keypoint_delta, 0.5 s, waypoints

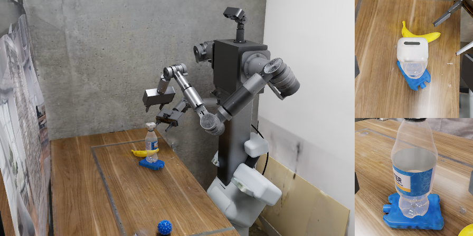R -97 790 1988, -49 30 -82, -86 0 51, 79. L -126 627 1857, -27 79 55, 90 0 44, 72. Camera 989, 0 34 94, 100 0 0

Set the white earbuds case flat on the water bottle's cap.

done
